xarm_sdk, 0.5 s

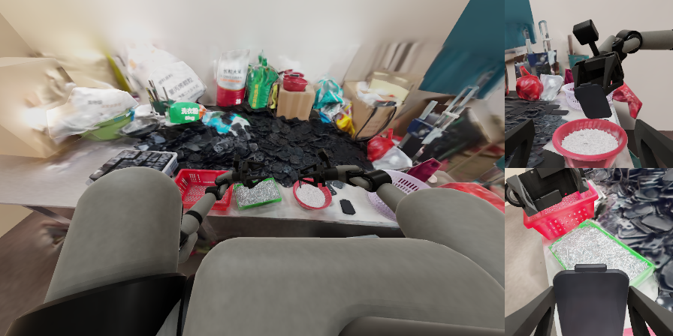R 476 -159 208, 25 89 -37, 90 -36 -25, 54. L 488 15 219, -2 -96 27, -100 2 -1, 78. Base. Camera 64 58 677, 70 0 -72, 0 -100 0
right.set_servo_cartesian([476.2, -158.5, 208.0, -146.2, -63.2, 37.5])
right.set_gripper_position(510)
left.set_servo_cartesian([488.5, 15.1, 219.2, -1.9, -74.1, 90.7])
left.set_gripper_position(735)
base.move(0.0, 0.0, 0.0)

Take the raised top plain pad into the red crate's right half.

right.set_servo_cartesian([487.4, -64.0, 240.7, -130.3, -85.8, 36.9])
right.set_gripper_position(410)
left.set_servo_cartesian([490.7, 13.9, 218.8, -1.4, -74.1, 90.7])
left.set_gripper_position(730)
